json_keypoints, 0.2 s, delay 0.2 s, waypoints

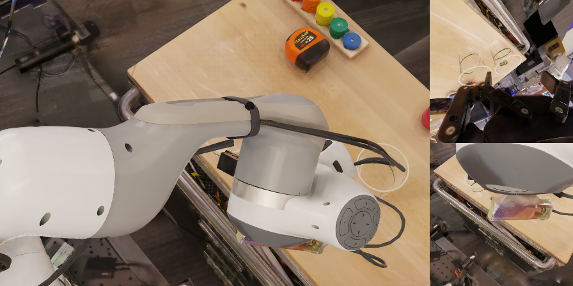R 402 -40 192, 9 64 -76, -72 57 39, 87. Camera 73 -373 1231, 26 34 -90, 80 -61 0
{"arm": {"points": [391.2, -117.2, 282.7, 441.0, -70.3, 170.4, 363.2, -9.5, 212.6]}}

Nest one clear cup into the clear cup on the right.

{"arm": {"points": [434.4, -148.2, 250.1, 500.8, -75.4, 163.1, 404.4, -35.8, 188.9]}}
